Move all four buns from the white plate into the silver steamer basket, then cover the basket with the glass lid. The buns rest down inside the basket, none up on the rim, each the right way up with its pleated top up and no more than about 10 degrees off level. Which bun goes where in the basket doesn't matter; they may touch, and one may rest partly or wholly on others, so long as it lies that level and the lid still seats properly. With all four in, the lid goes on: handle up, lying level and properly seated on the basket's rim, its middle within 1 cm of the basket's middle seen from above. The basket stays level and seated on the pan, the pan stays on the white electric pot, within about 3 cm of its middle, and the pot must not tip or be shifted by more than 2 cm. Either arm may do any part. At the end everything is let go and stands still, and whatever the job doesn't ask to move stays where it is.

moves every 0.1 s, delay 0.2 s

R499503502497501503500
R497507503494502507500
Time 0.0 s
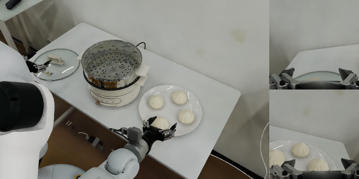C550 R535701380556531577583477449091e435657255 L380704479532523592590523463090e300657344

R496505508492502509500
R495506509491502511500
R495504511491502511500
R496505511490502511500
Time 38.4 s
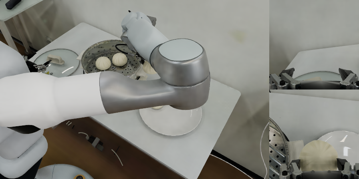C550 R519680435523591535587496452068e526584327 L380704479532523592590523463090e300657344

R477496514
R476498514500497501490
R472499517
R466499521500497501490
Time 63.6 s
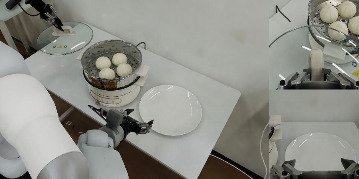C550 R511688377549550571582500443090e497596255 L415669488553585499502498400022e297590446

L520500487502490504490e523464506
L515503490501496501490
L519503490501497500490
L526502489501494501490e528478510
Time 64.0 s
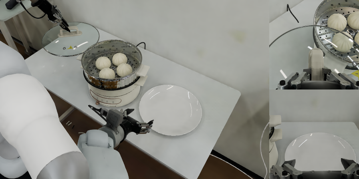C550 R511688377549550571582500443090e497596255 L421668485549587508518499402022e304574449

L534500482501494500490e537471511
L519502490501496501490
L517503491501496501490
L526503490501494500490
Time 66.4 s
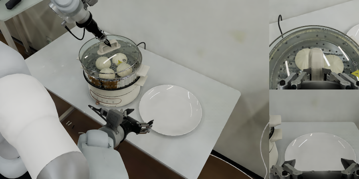C550 R511688377549550571582500443090e497596255 L471669459541587527556500417022e363560459

L506500502e500518509
L504500503
L502499505
L501499506
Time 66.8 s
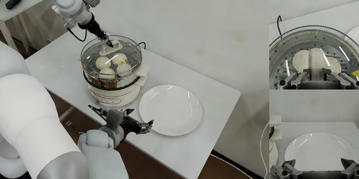C550 R511688377549550571582500443090e497596255 L474669458541587528557500418022e364563460

L501499506
L500500504
L500500502
hold
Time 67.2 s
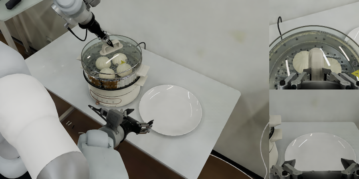C550 R511688377549550571582500443090e497596255 L474669459541587528557500418022e364564461

hold
hold
L501503502506500497490
L501507504512500494490
L497515497508501498490
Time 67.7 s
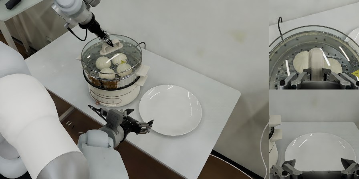C550 R511688377549550571582500443090e497596255 L475668461543584532558502419022e365565461

L495518493e505515506
L497509495e500513506
L497503492
L498500490
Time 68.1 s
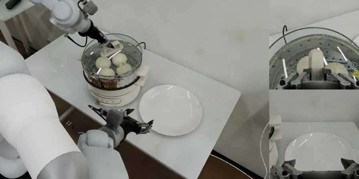C550 R511688377549550571582500443090e497596255 L474673461545581538558507419022e366567462

L497500492
L498504495497500501490
L500507497495500502490
L501508499495500502490
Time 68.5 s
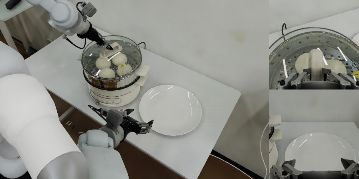C550 R511688377549550571582500443090e497596255 L473674458544582537558506419022e366569463

L502508499495501502490e497513506
L501506498496501502490e496514506
L501506498496500502490
L501506498496500502490
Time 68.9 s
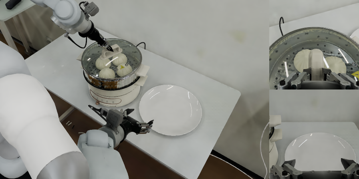C550 R511688377549550571582500443090e497596255 L473676459542585533558503418022e365571464

L501506498497500501490
L500504498
L500503497e498506502
L499502497e498505502
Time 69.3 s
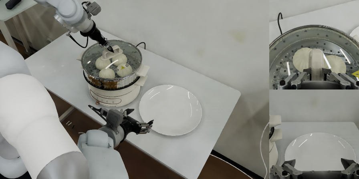C550 R511688377549550571582500443090e497596255 L474678459541586530558501419022e365574465

L499502497
L499502496
L499502496
L499502497
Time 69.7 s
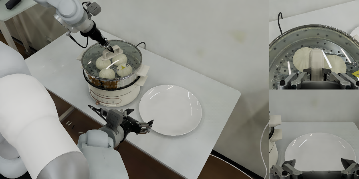C550 R511688377549550571582500443090e497596255 L474678459541587530558501419022e365575465

L499501497
L499501497
L500501497
L500501497
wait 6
L500500500500500500529
L500499500500500500528
L493486497500500500524
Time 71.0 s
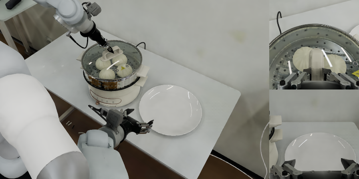C550 R511688377549550571582500443090e497596255 L474678459540587529558500418024e364574465

L485473495500500500507
L481457491e470493500
L477450487e466496500
L487468491
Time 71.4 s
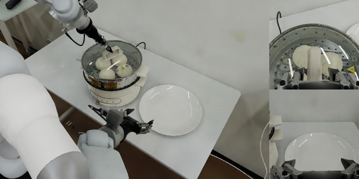C550 R511688377549550571582500443090e497596255 L470671456540587528557500418049e360572464

L497489499
L498501503
L498501504
L498501504
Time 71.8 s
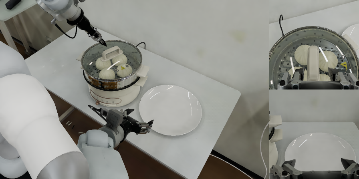C550 R511688377549550571582500443090e497596255 L466661452541587528557499418049e353571464

L498501504
L499501503
L499501502
hold
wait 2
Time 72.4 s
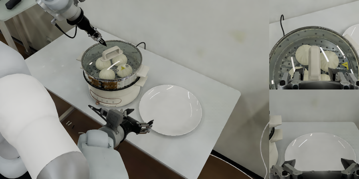C550 R511688377549550571582500443090e497596255 L466661453541587528557500418049e353571464

hold
hold
hold
hold
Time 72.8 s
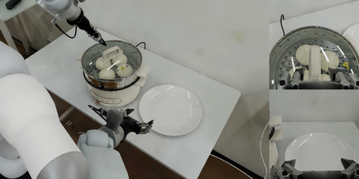C550 R511688377549550571582500443090e497596255 L465661453541587528557500418049e353571464

hold
hold
hold
hold
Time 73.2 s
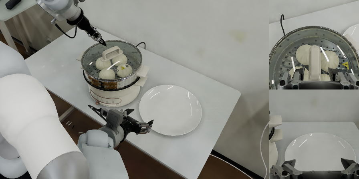C550 R511688377549550571582500443090e497596255 L465661453541587528557500418049e353571464

hold
hold
hold
